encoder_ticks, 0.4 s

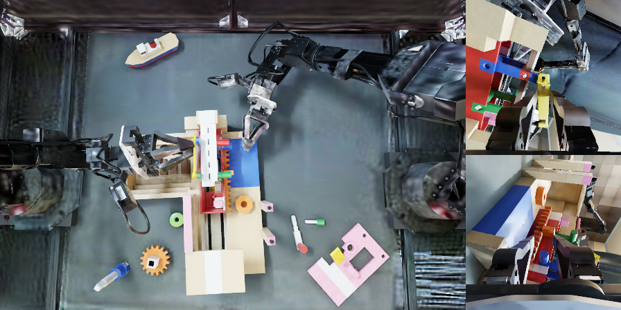R joints -40 42 1 69 92 -52, 106 -33 84, -90 38 -24, -26 -1 97, 26. L joints 20 7 68 17 -77 65, 76 86 167, 5 -100 1, 36 3 93, 15. Camera 0 1 699, 12 0 -99, 1 -100 0
1591,2527,2054,2833,3099,1453,26,2272,2132,2819,2237,1176,2787,15

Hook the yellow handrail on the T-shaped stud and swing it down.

1591,2527,2054,2833,3099,1453,27,2262,2146,2828,2224,1163,2899,0
